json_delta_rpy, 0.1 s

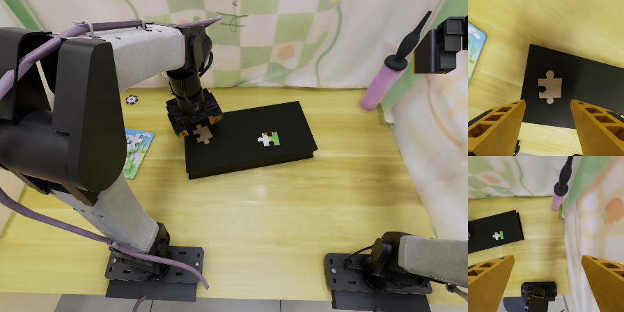R 268 -275 320, 46 -2 -89, -1 -100 1, 94. L 314 167 94, 8 -1 -100, 48 -88 5, 63. Camera -57 53 576, 51 3 -86, 4 -100 -1

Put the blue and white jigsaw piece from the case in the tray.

{"left": {"position": {"x": 0.1, "y": -0.4, "z": -0.4}, "grip": 0.66}}
